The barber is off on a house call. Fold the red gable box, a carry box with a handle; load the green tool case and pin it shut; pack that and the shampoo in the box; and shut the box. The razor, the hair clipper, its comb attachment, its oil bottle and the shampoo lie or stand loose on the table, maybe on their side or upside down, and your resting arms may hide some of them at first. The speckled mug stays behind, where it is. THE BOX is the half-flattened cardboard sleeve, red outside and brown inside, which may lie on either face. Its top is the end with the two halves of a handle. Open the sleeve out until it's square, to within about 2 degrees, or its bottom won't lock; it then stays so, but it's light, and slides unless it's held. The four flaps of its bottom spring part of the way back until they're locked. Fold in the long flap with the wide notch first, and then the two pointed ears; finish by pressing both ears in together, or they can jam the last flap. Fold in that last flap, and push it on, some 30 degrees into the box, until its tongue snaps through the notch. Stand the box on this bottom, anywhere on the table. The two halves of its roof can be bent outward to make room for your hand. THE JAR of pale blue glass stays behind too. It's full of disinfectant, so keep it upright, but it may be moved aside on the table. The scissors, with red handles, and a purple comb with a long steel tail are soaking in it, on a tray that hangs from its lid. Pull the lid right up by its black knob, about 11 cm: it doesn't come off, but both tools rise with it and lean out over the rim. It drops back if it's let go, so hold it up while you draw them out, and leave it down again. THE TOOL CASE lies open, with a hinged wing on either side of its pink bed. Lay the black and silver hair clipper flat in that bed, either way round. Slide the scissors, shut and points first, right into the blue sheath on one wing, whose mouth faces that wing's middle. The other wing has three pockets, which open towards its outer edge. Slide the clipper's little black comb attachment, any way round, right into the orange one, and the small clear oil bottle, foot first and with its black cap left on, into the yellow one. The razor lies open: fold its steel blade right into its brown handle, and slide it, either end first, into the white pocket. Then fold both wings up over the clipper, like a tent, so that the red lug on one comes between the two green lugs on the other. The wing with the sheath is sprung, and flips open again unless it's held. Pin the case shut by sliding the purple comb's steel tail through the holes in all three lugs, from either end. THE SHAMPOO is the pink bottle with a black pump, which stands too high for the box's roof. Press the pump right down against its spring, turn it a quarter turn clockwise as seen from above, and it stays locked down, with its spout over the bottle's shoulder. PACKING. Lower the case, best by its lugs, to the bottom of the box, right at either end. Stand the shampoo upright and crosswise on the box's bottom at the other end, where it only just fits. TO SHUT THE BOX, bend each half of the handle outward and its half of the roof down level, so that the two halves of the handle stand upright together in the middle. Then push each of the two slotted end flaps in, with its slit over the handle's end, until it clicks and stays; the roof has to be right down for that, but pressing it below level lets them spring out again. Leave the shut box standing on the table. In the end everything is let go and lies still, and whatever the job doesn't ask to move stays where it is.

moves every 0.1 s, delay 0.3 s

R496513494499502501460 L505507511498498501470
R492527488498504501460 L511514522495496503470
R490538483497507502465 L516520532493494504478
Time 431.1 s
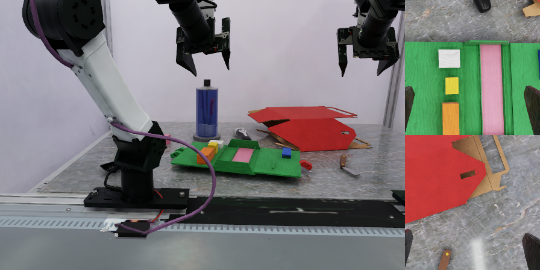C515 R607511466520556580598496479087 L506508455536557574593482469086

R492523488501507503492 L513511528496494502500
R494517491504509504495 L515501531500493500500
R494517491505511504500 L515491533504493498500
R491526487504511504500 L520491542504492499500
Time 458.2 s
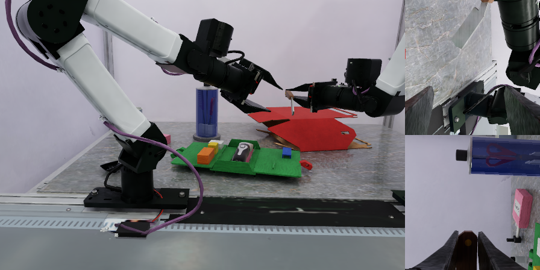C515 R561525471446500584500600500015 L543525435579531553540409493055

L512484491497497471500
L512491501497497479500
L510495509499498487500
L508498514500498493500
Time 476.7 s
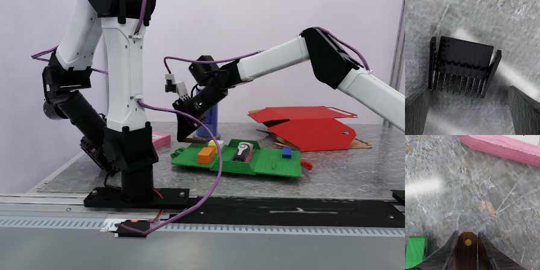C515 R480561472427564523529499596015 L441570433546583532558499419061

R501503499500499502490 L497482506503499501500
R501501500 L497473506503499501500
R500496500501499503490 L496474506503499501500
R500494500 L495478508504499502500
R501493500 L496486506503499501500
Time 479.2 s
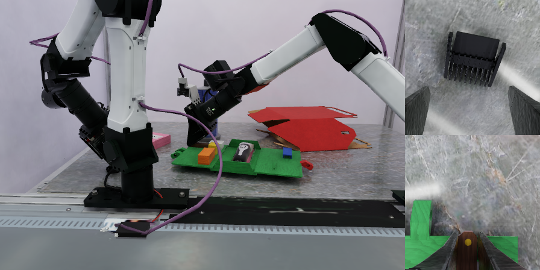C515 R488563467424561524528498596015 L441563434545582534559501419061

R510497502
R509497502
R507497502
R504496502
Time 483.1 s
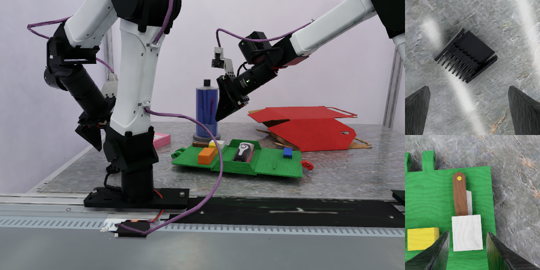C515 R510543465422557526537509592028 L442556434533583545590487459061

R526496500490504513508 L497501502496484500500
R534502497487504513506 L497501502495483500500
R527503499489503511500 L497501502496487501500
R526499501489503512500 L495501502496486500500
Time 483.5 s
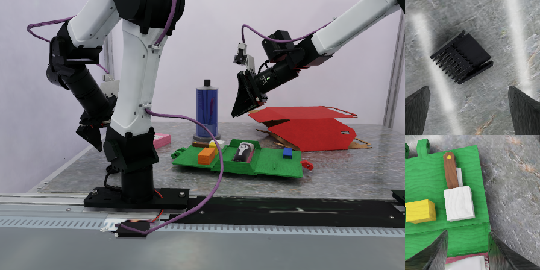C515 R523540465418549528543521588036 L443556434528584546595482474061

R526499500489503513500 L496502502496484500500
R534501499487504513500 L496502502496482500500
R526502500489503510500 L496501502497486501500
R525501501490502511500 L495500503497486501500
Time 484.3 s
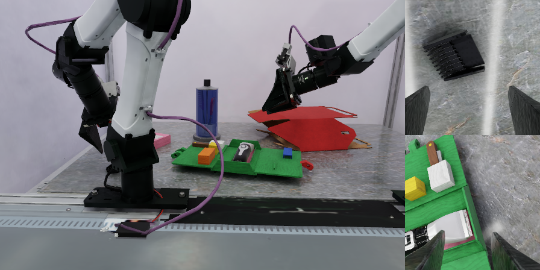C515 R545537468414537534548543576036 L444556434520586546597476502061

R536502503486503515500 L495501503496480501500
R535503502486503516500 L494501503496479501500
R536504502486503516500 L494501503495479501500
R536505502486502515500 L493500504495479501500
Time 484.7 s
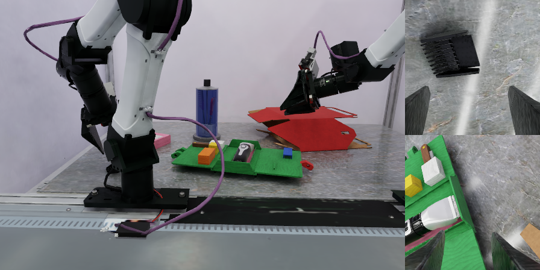C515 R559537471414531540550555567036 L444556434516588545595474517061

R537507504485502515500 L493501504495479501500
R536511505484502515500 L493500504496479501500
R535517504483502515500 L492500504496479501500
R535522504481502516500 L492500504496479501500
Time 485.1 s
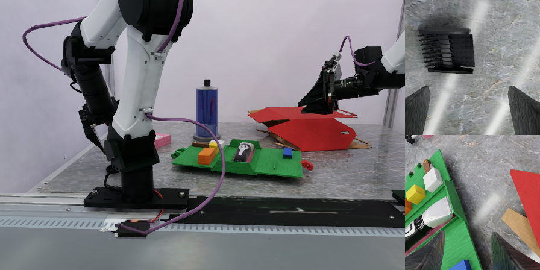C515 R574534475414520547547567557036 L445556434510590542588473538061

R536521505481503516500 L493500504496479501500
R535519506483503516500 L493500504496479502500
R535518507483503516500 L492499505496479502500
R535518509483503516500 L492499505496478502500
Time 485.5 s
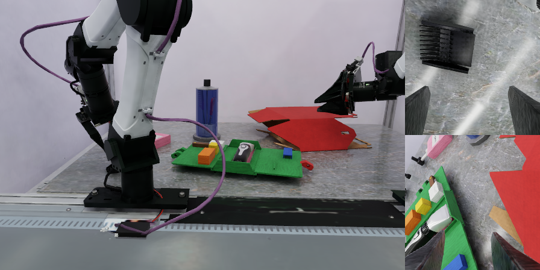C515 R586535478416515552542577547036 L445556434505592539580473553061

R534518509483503516500 L492499504497479502500
R535517514484503516500 L492498504496479502500
R536515518486504516500 L492498504496479502500
R535514519487503516500 L492498504496479502500
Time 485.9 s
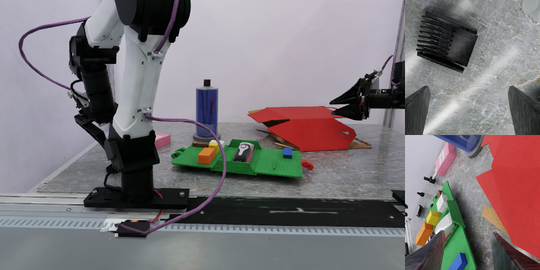C515 R599537481419509557534588534036 L446557434501594535568474568061

R535517519486504516500 L492498504496479501500
R535519520486504516500 L492497503495479501500
R534520521486505516500 L493497503495479501500
R529524524486504515500 L493497503494481501500
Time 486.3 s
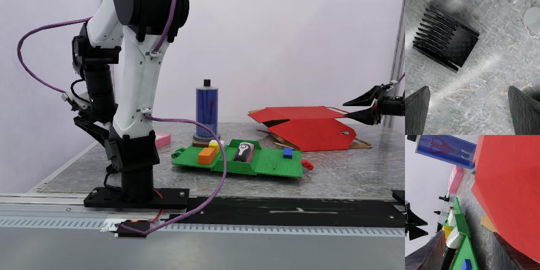C515 R613540487423504564522595521036 L446557435497595531552475581061

R523527523487504514500 L492496504495482502500
R516527523488503512500 L491495505496484502500
R513527519489502510500 L490494505497487503500
R511526517490503509500 L490493505497489503500
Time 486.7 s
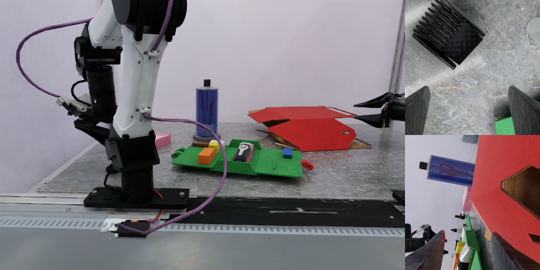C515 R622542493427500568512598513036 L447557434495596526538478590061

R511525515491503508500 L490494505498491504500
R508524510492503506500 L491494505496486503500
R506522507493502505500 L492495505495481502500
R504520504494501504500 L492495504493475501500
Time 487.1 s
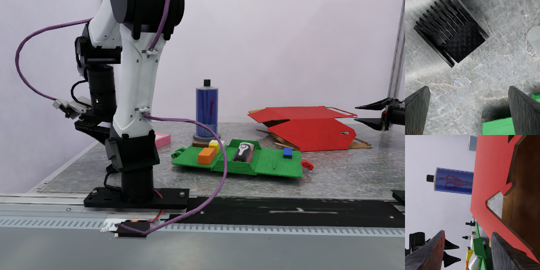C515 R626545498428499570505600507036 L448557434495597522526480594061

R503519504495501503500 L491495504492472501500
R503520504495501503500 L492495503492471501500
R503521503495501503500 L492495503492470500500
R503519503495501503500 L492495503492470500500
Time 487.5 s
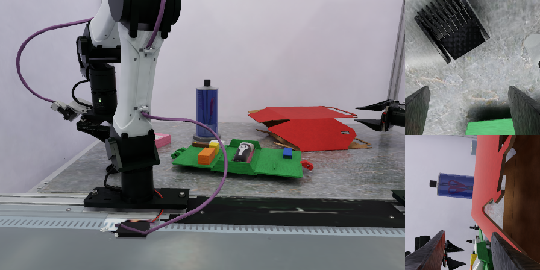C515 R627546499429498570503600505036 L448557435494598517511483598061

R502514501496500502500 L493495502491470500500
R501506501 L493499502492474501500
L493502501493478502500
L492505500493481502500
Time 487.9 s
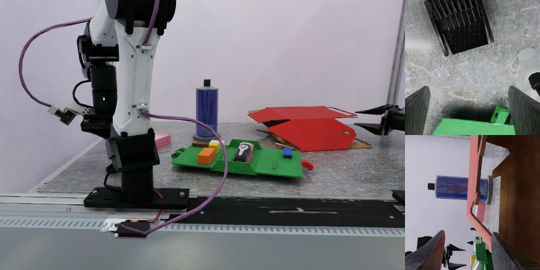C515 R628551500430500571500600501036 L449557436495600508480491598061

R499501499 L492504500494485503500
R499502499 L492503500495490504500
R499502499 L493500499496494504500
R499501499 L493499499496497505500
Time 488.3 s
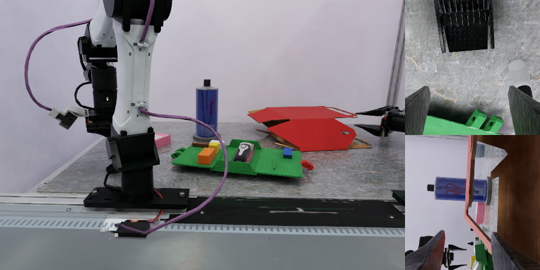C515 R628550500430499571501600501036 L449558436497600503463496593061

R499501499 L493499498496499505500
L493499498496500505500
L493499498497500504500
L494498500498500503500
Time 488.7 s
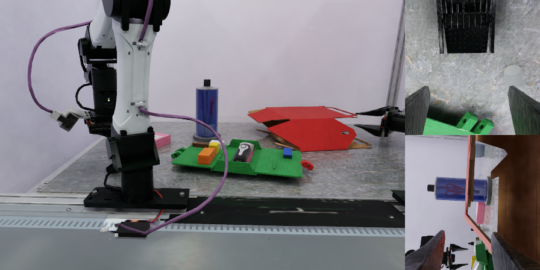C515 R628551500430500571500600501036 L449559436497600502457497590061

L496498501
L498498501
hold
hold
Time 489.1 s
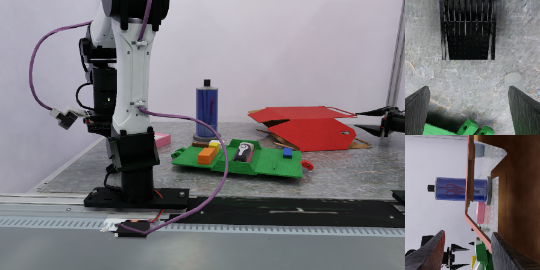C515 R628551500430500571500600500036 L448559436494600499457498590061

hold
hold
L499506500
L498512500
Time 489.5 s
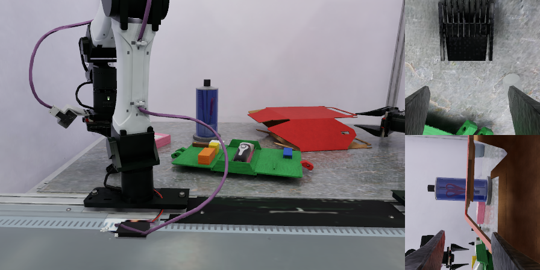C515 R628551500430500571500600501036 L447558436493600498457498590061

L497518499
L497522498
L498520496
L499518497
L498516498
L499517497
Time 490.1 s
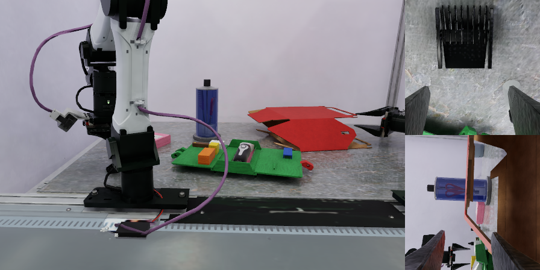C515 R628551500430500571500600501036 L447562436493600497457499590061

L500518496
L500518496
L500517496
L500514496
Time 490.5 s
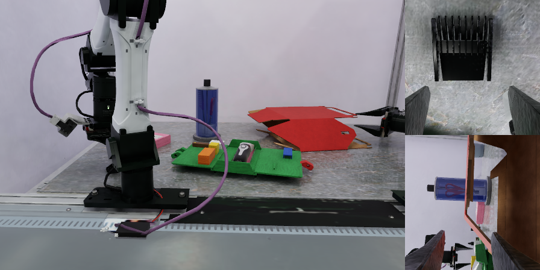C515 R628551500430500571500600501036 L447565436493600498457499590061

L500511496
L500509496
L501508495
L502508494
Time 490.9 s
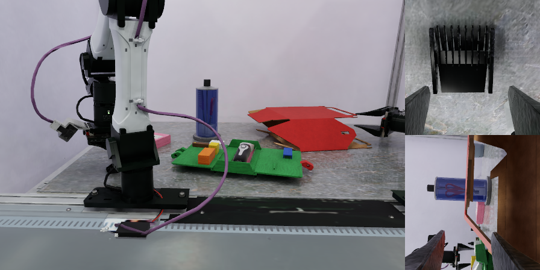C515 R628551500430500571500600501036 L447567436493600498457498590061

L502508494
L502507495
L500504498
hold
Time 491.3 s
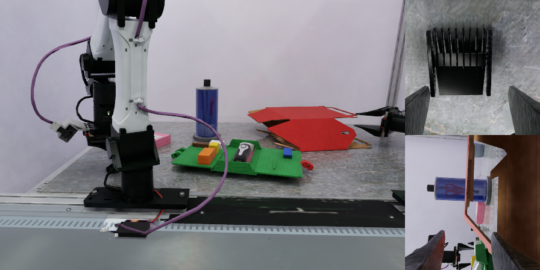C515 R628551500430500571500600501036 L447568436493600498457499590061

hold
hold
hold
hold
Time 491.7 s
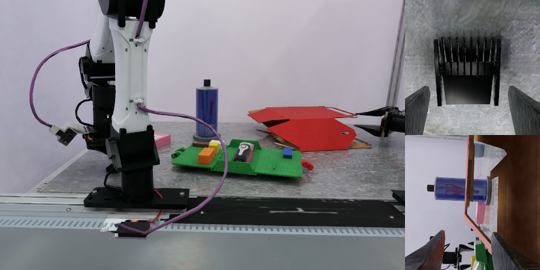C515 R628551500430500571500600501036 L446569435493600499458498591061

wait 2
L501499500500500499460
L501499500500500499460
L501499500500500499460
L500500500500500499460
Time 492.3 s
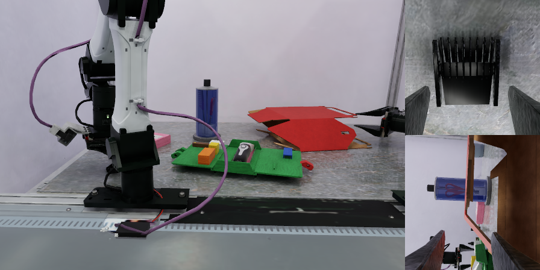C515 R628551500430500571500600501036 L446569435493600499458498591051

L500500500500500500460
L500500501500500500460
hold
hold
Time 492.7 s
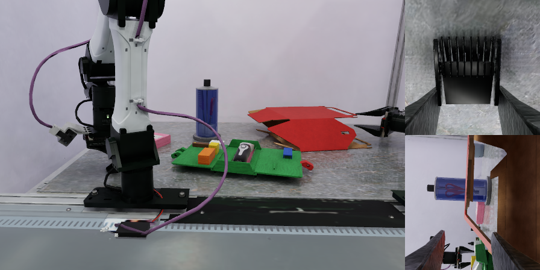C515 R628551500430500571500600501036 L447569435494600499458498591043

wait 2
L501479500500503500490
L503459500500506499490
L507458500500514498490
L511463501502521498490
L517478496500526496490
L521486494499529495490
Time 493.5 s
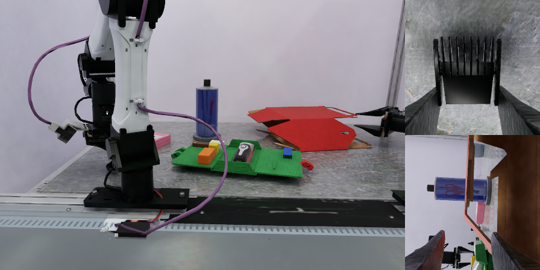C515 R628551500430500571500600501036 L446563436494600499461499592043

L518486497501530495490
L515485500503530496490
L514485500504531496490
L514485501504531496490
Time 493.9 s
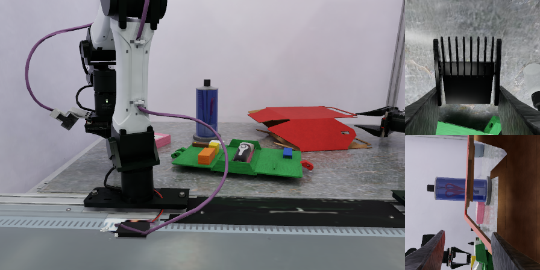C515 R628551500430500571500600501036 L450560435498600499480501598043

L513485501504531496490
L513485501504531496490
L512486501505531497490
L512486500505531496490
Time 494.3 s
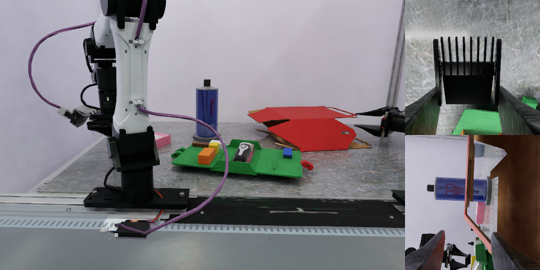C515 R628551500430500571500600501036 L455558434503600500512500599043

L511487500505531496490
L510486501505531496490
L510487501505531496490
L510487501505531496490
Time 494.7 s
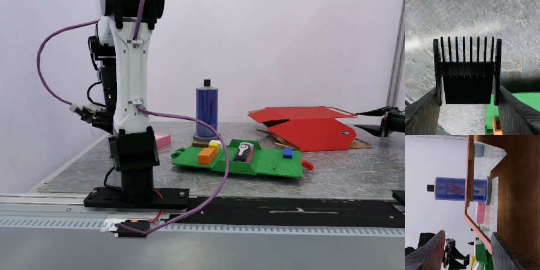C515 R628551500430500571500600501036 L457556433506600501535497594043

L510488501506531496490
L510489501506531496490
L509489501506531496490
L509489502506530496490
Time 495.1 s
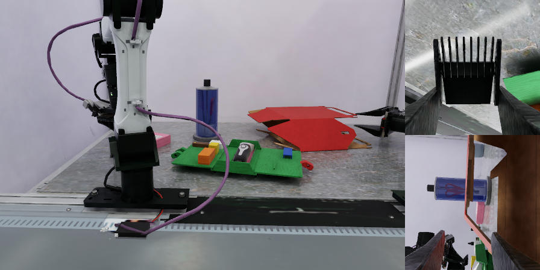C515 R628551500430500571500600501036 L460555432510599501562493578043

L508489503507530495490
L509490503507530495490
L509491503507531495490
L509491504507531495490
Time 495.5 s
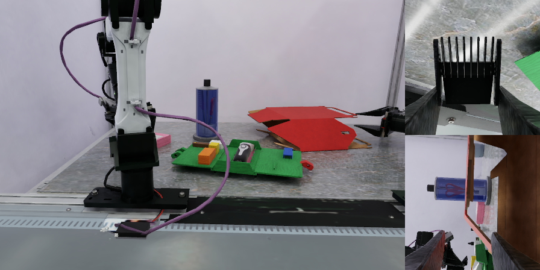C515 R628551500430500571500600501036 L462554432514599501579488560043

L509491505508531495490
L508491505508530494490
L509491505508530494490
L509492505508530494490
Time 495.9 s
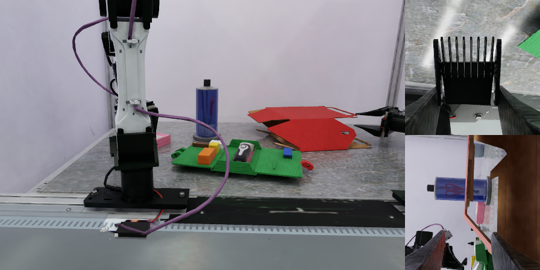C515 R628551500430500571500600501036 L464553432518598501593483533043

L509492506509531494490
L509493506509531494490
L510493507509531494490
L510493508509530493490
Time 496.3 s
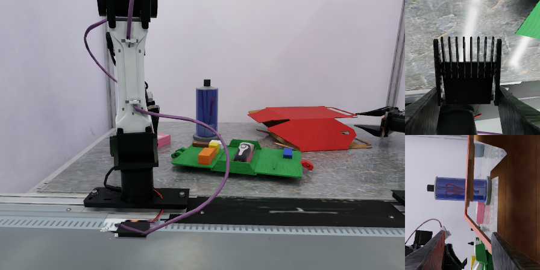C515 R628551500430500571500600501036 L465553432522598500597478509043

L511493508509530493490
L511494508510530493490
L512494508510530493490
L512494509510530492490
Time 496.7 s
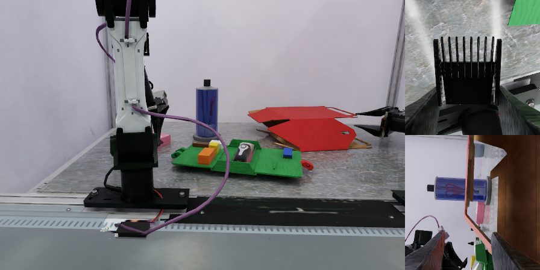C515 R628551500430500571500600501036 L467554433526597499595474481043

L512495509510530492490
L513496510510530492490
L514495510511530492490
L514495511511529491490
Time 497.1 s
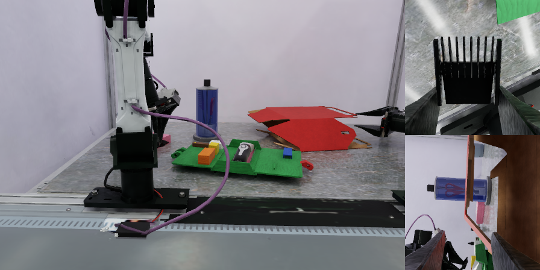C515 R628551500430500571500600501036 L469554434530595497583472451043

L515496511512529491490
L515497512512529491490
L517497512512530491490
L517497512512529490490
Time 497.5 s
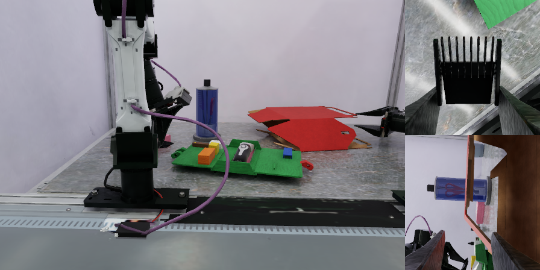C515 R628551500430500571500600501036 L471555435534594494565472430043

L518498512512529490490
L519498513513529490490
L520498513514529490490
L521499513514529489490
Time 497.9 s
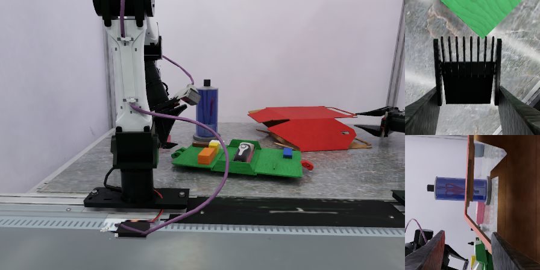C515 R628551500430500571500600501036 L474556437537592491543475413043

L521499512513528489490
L522500510512528489490
L522500508512527489490
L521499507511525489490
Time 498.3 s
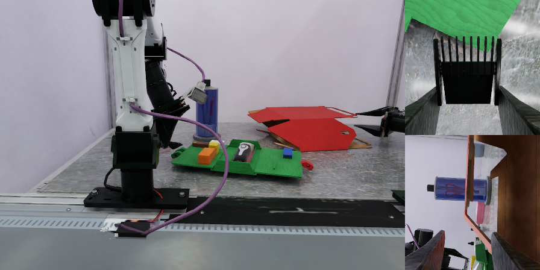C515 R628551500430500571500600501036 L478557439540591490516482403043

L519499506510521490490
L518499504508519491490
L519499503507518491490
L519500502507517491490
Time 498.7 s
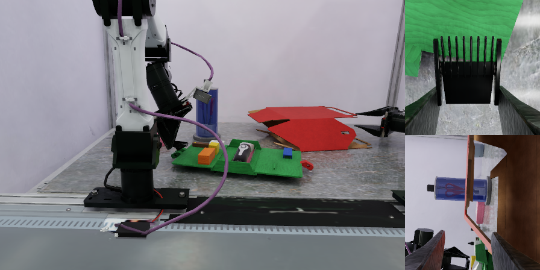C515 R628551500430500571500600501036 L482557441543590489495490401043

L517499501506514491490
L514498500504510492490
L511498499502506494490
L510498498501504495490
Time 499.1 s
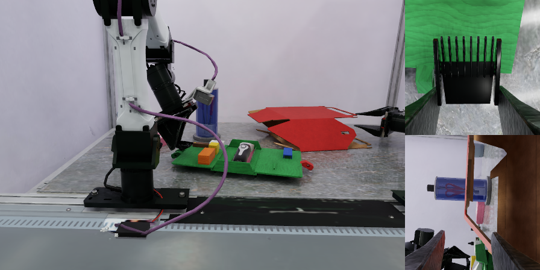C515 R628551500430500571500600501036 L485558443545588487477498403043

L510498497500502495490
L510498497500502495490
L508498497500501496490
L505498498500501497490
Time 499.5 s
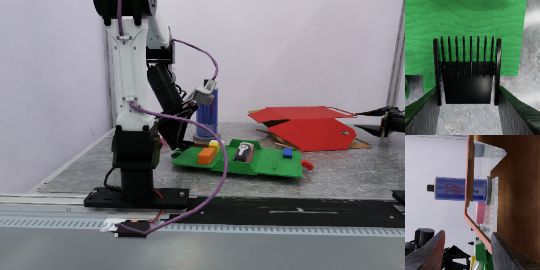C515 R628551500430500571500600501036 L486558443546588487472500404043

L503498499
hold
hold
hold
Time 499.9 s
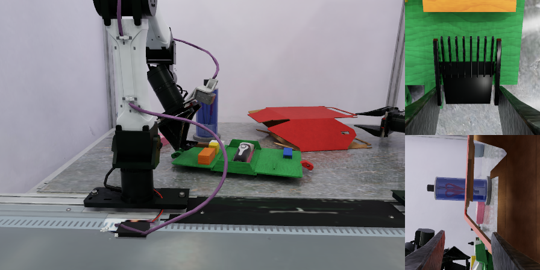C515 R628551500430500571500600501036 L488558442549586486471500404043

hold
L500508499
L502518498
L502519499
L501516502
L500509506
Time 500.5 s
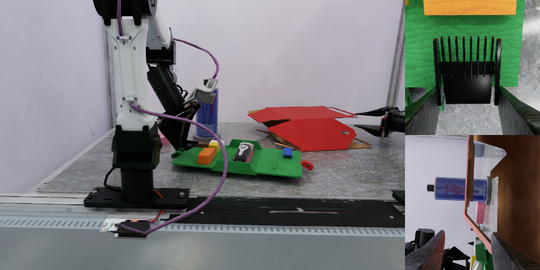C515 R628551500430500571500600501036 L488559442549586485471500404043

L499507505
L499505503
L499505502
L504505500
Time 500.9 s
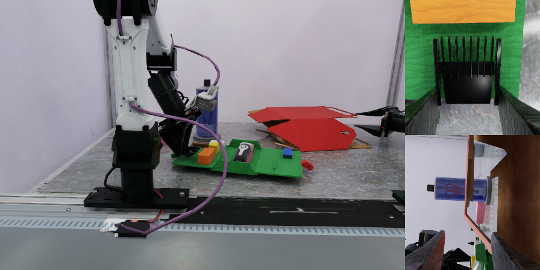C515 R628551500430500571500600501036 L489562441549586486470501405043

L509505498
L513504496
L514502496
L510500499
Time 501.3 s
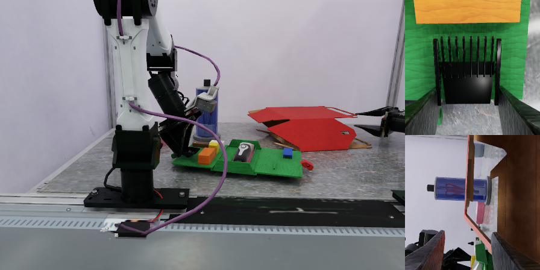C515 R628551500430500571500600501036 L490562442549586486469502405043

L509499501501497500490
L508498502502497500490
L509498501502497500490
L507498501501497500490
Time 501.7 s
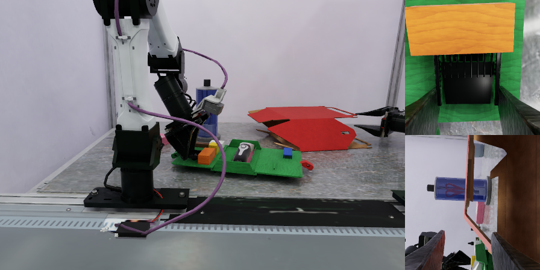C515 R628551500430500571500600501036 L493563440548586484468500405043

L506498502501497500490
L505498502501497499490
L506498501
L506498501
